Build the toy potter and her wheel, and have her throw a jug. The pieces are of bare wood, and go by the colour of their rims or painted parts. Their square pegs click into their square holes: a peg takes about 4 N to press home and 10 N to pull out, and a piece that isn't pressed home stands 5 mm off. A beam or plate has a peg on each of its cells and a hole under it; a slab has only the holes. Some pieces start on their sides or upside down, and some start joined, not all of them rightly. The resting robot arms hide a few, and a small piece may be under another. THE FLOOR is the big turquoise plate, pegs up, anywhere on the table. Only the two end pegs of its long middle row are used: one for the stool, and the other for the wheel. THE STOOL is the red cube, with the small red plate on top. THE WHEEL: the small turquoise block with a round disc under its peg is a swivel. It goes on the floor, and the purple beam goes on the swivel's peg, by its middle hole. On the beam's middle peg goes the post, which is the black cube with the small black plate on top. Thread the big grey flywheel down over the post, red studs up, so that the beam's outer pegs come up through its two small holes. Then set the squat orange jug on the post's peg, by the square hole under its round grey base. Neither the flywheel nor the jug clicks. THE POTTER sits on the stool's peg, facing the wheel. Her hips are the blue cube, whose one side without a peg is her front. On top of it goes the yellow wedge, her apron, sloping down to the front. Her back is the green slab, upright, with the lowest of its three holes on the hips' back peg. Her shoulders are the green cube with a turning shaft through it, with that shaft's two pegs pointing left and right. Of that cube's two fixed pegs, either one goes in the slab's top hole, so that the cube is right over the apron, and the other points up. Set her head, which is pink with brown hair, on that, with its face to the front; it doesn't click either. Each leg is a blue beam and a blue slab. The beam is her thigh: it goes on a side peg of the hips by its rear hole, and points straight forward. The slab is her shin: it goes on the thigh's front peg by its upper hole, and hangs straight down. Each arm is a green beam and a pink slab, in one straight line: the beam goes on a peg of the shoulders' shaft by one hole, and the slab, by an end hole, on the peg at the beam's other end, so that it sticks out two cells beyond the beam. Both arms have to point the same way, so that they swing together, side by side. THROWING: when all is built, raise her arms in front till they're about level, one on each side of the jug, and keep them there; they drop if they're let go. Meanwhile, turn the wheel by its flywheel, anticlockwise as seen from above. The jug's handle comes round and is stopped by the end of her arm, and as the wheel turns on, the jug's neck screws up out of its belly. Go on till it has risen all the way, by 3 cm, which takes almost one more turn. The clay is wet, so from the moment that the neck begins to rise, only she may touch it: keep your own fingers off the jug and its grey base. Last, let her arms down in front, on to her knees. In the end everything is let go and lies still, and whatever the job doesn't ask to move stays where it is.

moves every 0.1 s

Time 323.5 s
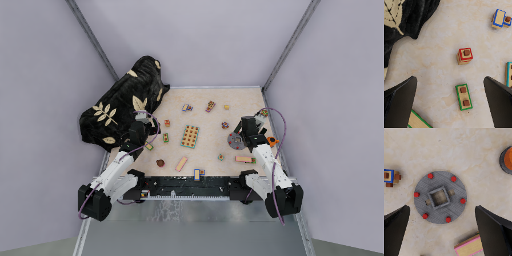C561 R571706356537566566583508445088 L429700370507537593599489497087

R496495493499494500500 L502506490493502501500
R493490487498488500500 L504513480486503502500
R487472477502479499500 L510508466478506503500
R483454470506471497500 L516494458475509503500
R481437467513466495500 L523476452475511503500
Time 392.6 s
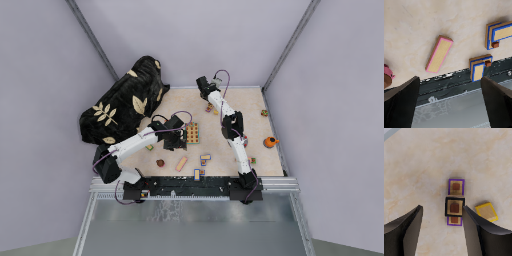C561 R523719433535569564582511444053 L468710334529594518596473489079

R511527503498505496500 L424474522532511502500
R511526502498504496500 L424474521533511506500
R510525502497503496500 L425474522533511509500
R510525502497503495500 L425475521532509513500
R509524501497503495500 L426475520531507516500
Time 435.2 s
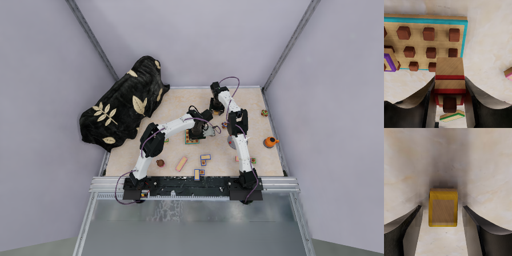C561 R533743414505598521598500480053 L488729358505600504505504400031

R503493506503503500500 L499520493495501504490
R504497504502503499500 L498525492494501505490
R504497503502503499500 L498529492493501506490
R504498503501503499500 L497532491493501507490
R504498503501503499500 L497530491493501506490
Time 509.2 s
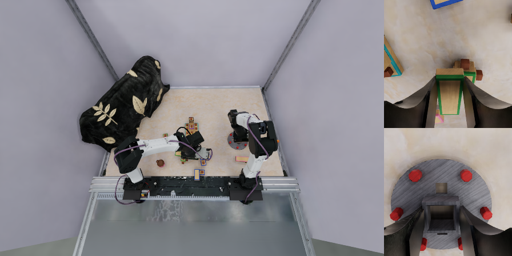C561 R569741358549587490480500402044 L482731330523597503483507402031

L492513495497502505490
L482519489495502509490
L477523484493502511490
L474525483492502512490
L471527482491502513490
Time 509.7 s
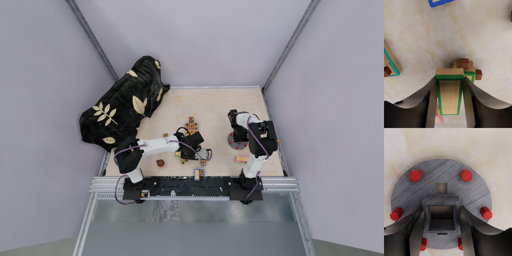C561 R569741358549587490480500402044 L481732330522597503483507402031

L471528481491502514490
L469529480490502514490
L468531478490502515490
L465532477489502516490
L465532476489502516490
L463534476489502517490
L461535474488502518490
L459536473487502519490
L459536474487502519490
L459536474488501519490
L459536473487502519490
L459536473487502519490
L459536474488502519490
L459536473488502519490
L459536473487502519490
L459536474487501519490
L463533476489501517490
L467530478490501515490
L476521483493501511490
L484513489495501507490
L489508492497501505490
L493502495499500502490
L490500493498500503490
L487499492498500504490
L485499490497501505490
L484499490497501505490
L483501489497501506490
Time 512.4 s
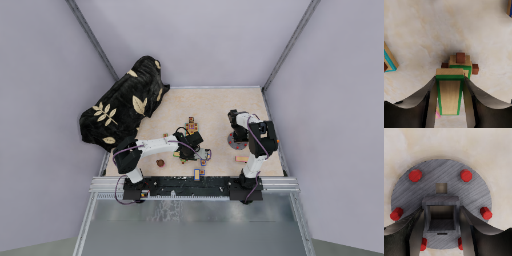C561 R569741358549587490480500402044 L479730329520598502483505402031

L485502490497501505490
L485502490497501505490
L485503490497501505490
L485504490497501505490
L487504491498501505490
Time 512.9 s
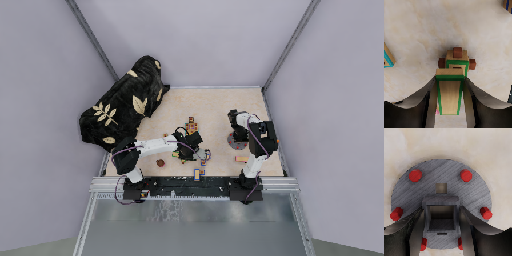C561 R569741358549587490480500402044 L478729328519598501482505402031

L488505491498501504490
L488505492498501504490
L489505492498501504490
L489506492498501504490
L489506492498501504490
L489506492498501504490
L489506491497501504490
L489506491497501504490
L489506491497501504490
L489506492498501504490
L490506492498501504490
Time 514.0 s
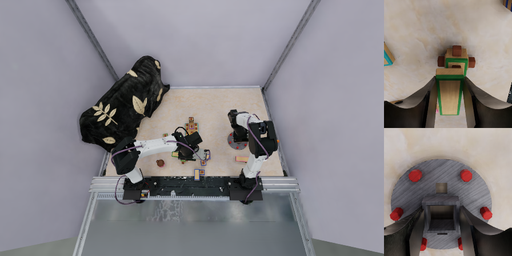C561 R569741358549587490480500402044 L477729328518598501482504402031

L491506492498501504490
L492505493498501503490
L492505493498501503490
L493505493498501503490
L493505493498501503490
L493505493498501503490
L493505494498501503490
L493505494498501503490
L493504494498501502490
L494504495
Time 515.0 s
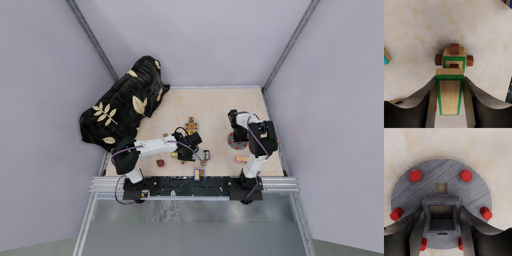C561 R569741358549587490480500402044 L476730327517599500482503402031

L495504495
L496503495
L497503496
L496503496
L496503495
L496503494
L496502494
L496502494498501502490
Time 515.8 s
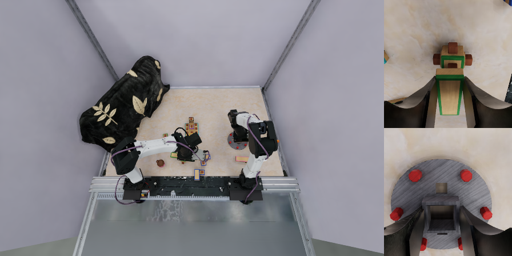C561 R569741358549587490480500402044 L475730327516599500482503402031

L497502494
L497502495
L497502495
L498502496
L498502496
L498502496
L498502496
L498502496
L498502496
L498502496
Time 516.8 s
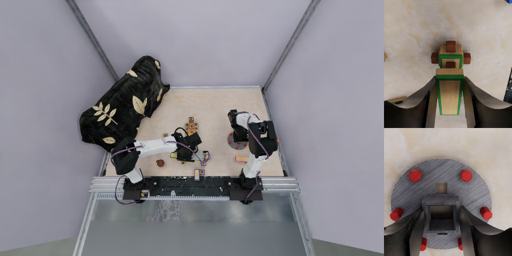C561 R569741358549587490480500402044 L475730327515599499482502402031

L499502496
L499502497
L499502498
L499502498
L499502498
L499502498
L499502498
L499502498
L499502498
L500502499
hold
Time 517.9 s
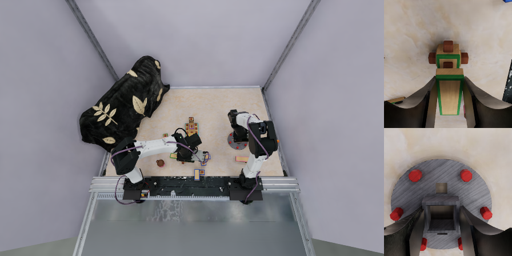C561 R569741358549587490480500402044 L475730326515599499481501402031

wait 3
L501501502501500499490
L502501503
L502501503
L503500503
L502500503
L502500503
L502500503
L502500503
L502500503
L502500503
L502500503
L502500503
L502500503
L502500502
L501500502
hold
hold
L501500502
L501500502502500500490
L502500503
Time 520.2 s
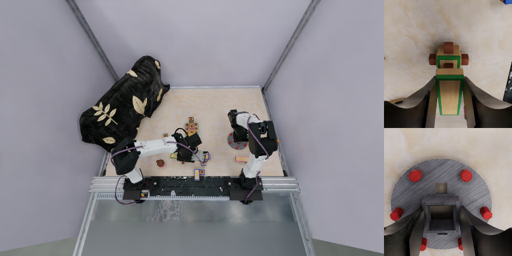C561 R569741358549587490480500402044 L475731326515599499481502402031

L502500504
L501500504
L500500504
L500500503
L500500503
L500500503
L500500504
L500500504
L500500503
L500499502
L501499502
L500499503
L500499503
L500499503
L501499502
L501499502
L501499502
L501499502
L501499502
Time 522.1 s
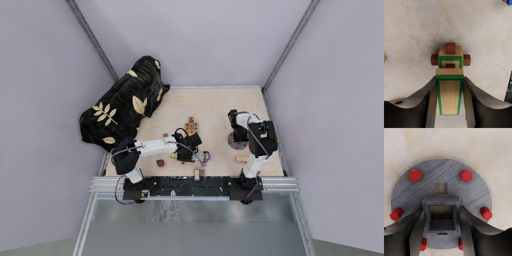C561 R569741358549587490480500402044 L475731327515599500482503402031

L501499502
L501499502
L501499502
L501499501
L501499500
L502499500
hold
L501499500
L500499499
L500500498499500500490
L499502497498500501490
L497506496497500502490
L496510496497500504490
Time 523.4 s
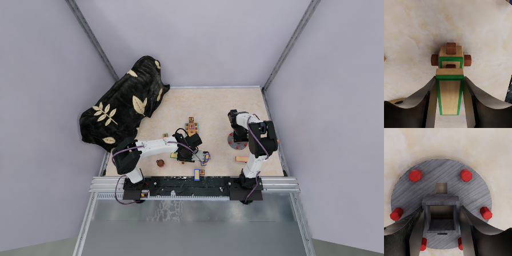C561 R569741358549587490480500402044 L475731327514599500482503402031

L496512495496500505490
L495514494496500505490
L495514495496500505490
L495511495496500504490
L495511495496500504490
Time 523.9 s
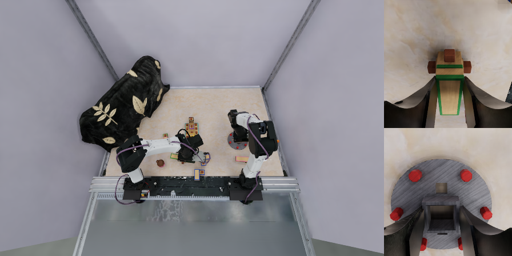C561 R569741358549587490480500402044 L475735326510600498481499402031

L494510494496500504490
L492512492496500503490
L491514491496500503490
L490516490496500503490
L489518489495500503490
L487520488495500504490
L487521488495500504490
L487521487495500504490
L487521488494500504490
L487521488494500504490
L487521488494500504490
L487521487494500504490
L487521487494500504490
L487521487494500504490
L487521487494500504490
L487521487494500504490
L487521487494500504490
R501495497499500499490 L488521487494500504506
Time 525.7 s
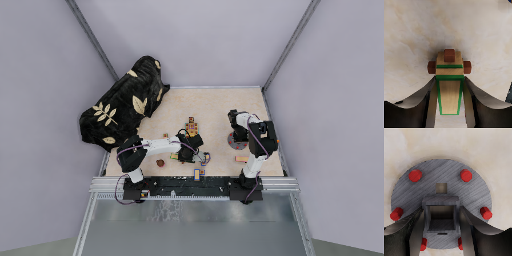C561 R569741358549587490480500402044 L475735326509600498481499402031

R501491494498500499490 L488521488494500505500
R500481493497499499490 L489521489495500506500
R500471492496498500490 L489521489495500507500
R490460499497491501490 L490521490495500509500
R479454507498485503490 L491521491496500510500
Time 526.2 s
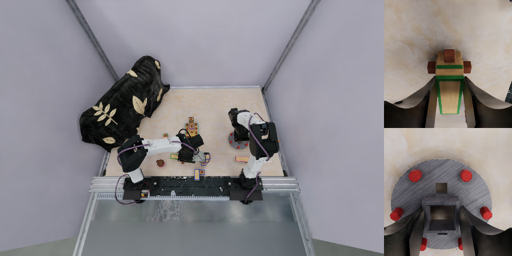C561 R569735358549587490482499402044 L474735326508600497481498402031

R460452514498472505490 L493521492497500511500
R445453517497463506490 L494521492498500512500
R437454518496457506490 L495521492498500511500
R434453519496454505490 L496521493498499511500
R435454520496453504490 L497520493498499509500
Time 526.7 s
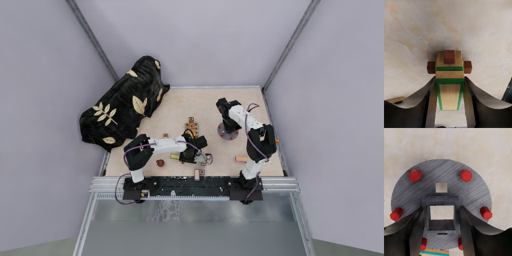C561 R547716368541590514527503404044 L474736327497600498481498402031

R435459521496452502490 L498520493498499508500
R432469524497451501490 L498520493498499506500
R429478526499449500490 L499519493498499504500
R425487528501447499490 L499519493497499502490
R421492531504445498490 L499518493497500502490
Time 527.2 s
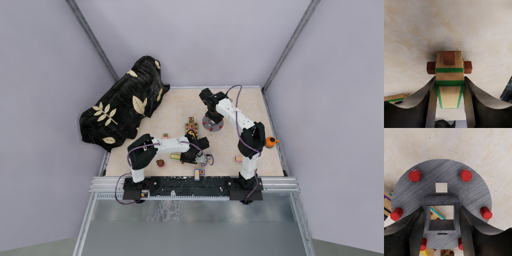C561 R522705378525591534575504435044 L474736327492600499482498402031

R418496534507445497490 L499514494498500501490
R416497537510444497490 L499510496
R420498536512449497490 L499505497500500501490
R425498535513453498490 L499499499501500501490
R442504528511466499490 L499497499
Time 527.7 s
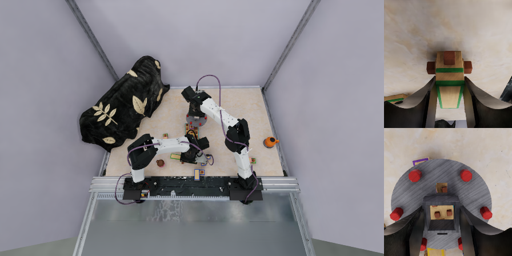C561 R495707389503587548599503489044 L474736327492600499482498402031

R457509521509476501490 L499496500
R475511513506486501490 L500497500
R485511508504492501490 L500497499
R489509505503495501490 L499497499
R489506504502497502490 L499497498
